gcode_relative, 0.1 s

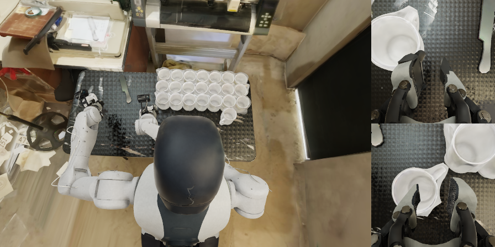R 453 218 138, 67 11 -73, 17 -99 0, 39. L 491 550 122, 67 23 -70, 46 -87 16, 19. Camera 30 0 1220, 30 0 -95, 4 -100 1

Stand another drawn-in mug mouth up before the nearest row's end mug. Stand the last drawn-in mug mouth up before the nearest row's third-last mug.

T1 G91 G1 X0.0 Y0.0 Z0.0 A0.0 B0.0 C0.0 S40.3
T2 G91 G1 X-2.0 Y12.9 Z-0.3 A0.9 B0.9 C-0.3 S20.1
